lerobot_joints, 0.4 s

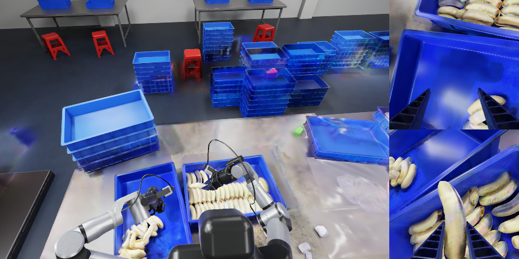R joints -58 -33 22 -76 -82 79 -120, 479 -13 155, 12 74 -66, 90 -36 -24, 32. L joints -103 102 -99 -134 73 41 90, 398 229 209, 53 -27 -81, -82 -42 -39, 73. Camera -111 71 1253, 70 -4 -71, -7 -100 -1
{"right_j1.pos": -58.3, "right_j2.pos": -33.2, "right_j3.pos": 22.2, "right_j4.pos": -75.6, "right_j5.pos": -82.3, "right_j6.pos": 78.8, "right_j7.pos": -120.2, "right_grip.pos": 31, "left_j1.pos": -103.2, "left_j2.pos": 102.4, "left_j3.pos": -99.1, "left_j4.pos": -134.4, "left_j5.pos": 73.2, "left_j6.pos": 41.0, "left_j7.pos": 89.6, "left_grip.pos": 71}

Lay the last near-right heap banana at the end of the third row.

{"right_j1.pos": -43.8, "right_j2.pos": -41.2, "right_j3.pos": 17.8, "right_j4.pos": -93.6, "right_j5.pos": -61.7, "right_j6.pos": 65.9, "right_j7.pos": -85.9, "right_grip.pos": 13, "left_j1.pos": -103.4, "left_j2.pos": 105.2, "left_j3.pos": -99.4, "left_j4.pos": -134.8, "left_j5.pos": 76.0, "left_j6.pos": 40.8, "left_j7.pos": 93.6, "left_grip.pos": 73}
